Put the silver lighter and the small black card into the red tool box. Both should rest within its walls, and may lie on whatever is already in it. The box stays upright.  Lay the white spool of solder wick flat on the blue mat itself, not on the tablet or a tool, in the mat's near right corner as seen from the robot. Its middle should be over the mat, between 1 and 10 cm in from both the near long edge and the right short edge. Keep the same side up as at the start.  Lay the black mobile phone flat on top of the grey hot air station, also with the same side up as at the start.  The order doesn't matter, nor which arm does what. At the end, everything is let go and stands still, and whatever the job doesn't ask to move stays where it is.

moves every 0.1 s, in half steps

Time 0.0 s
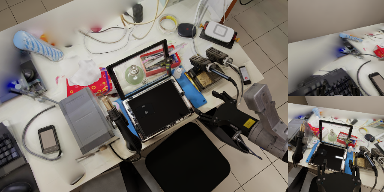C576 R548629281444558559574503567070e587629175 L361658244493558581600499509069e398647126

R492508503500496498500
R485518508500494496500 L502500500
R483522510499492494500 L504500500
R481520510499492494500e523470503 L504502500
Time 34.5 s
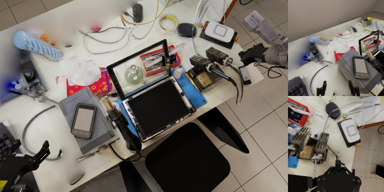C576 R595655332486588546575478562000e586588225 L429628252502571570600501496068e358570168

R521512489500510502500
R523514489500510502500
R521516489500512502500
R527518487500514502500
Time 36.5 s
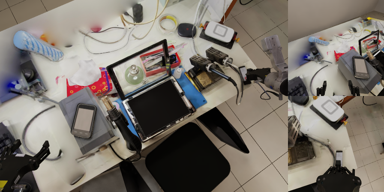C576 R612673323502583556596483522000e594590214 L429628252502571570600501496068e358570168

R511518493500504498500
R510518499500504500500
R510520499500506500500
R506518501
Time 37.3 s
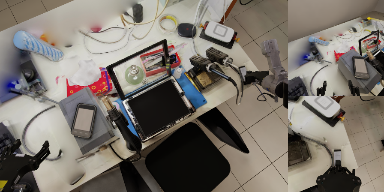C576 R614678323505582557597483517000e593592216 L429628252502571570600501496068e358570168

R504510500
R506510499500504500500
R506510499
R504510500 Le502490502
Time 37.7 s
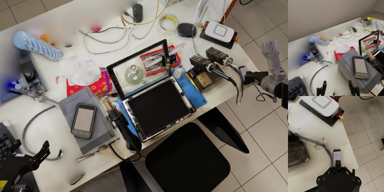C576 R615680323505582557597483515000e592593217 L429628251503571570600500496068e358570168

R504510500500502498500 Le502490502
R504510500
R504510500500502500500
R504510500
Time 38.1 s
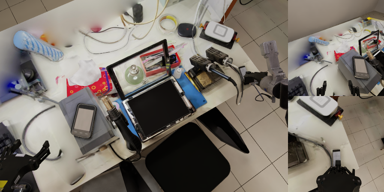C576 R615681324506582557598483514000e592593217 L429628252503571570600501496068e358569168

R506510497500502498500
R504510498500504500500
R502508498
R502504500
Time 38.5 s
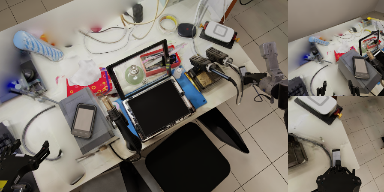C576 R616683323507582557598483512000e591594218 L429628252502571570600501496068e358569168

hold
hold
hold
R502512504500504498500
R503524506498506500500
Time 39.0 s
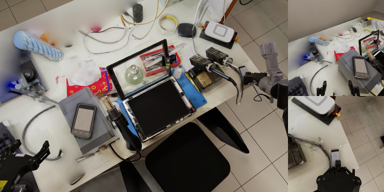C576 R616684324509582557598483510000e591595219 L429628252502571570600501496068e358569168

R499520504
R510510503
R520510501
R526510501
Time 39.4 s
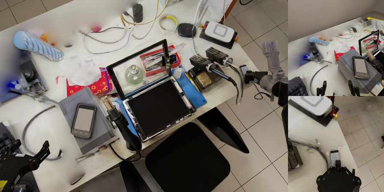C576 R619685326507581558598485509000e588597221 L429628252502571570600501496068e358569168

R518494496
R507480493
R505482489496500500538
R504490487498498502538
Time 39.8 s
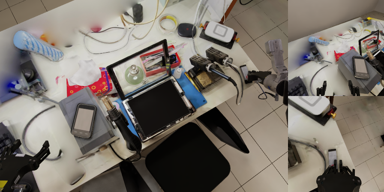C576 R620682325508583556598484510019e589596221 L429628252502571570600501496068e358569168

R502498486499498504529
R504500485499498504510
R504500485498498502500
R504500487496498502500
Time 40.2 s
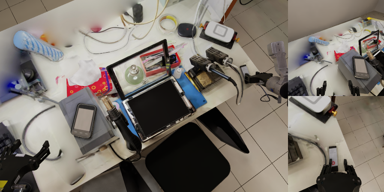C576 R620682322504584555598487512038e590595219 L429628252502571570600501496068e358569168

R501500490
R503498492498500502500
R503498492
R505500489498498502500
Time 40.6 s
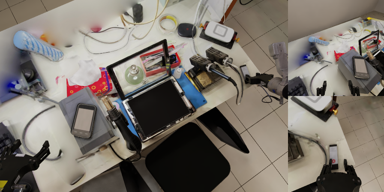C576 R620682321502584554599489513038e590595219 L429628252502571570600501496068e358569168

R502502488
R505500489498498502500
R505500489
R505500489498500502500
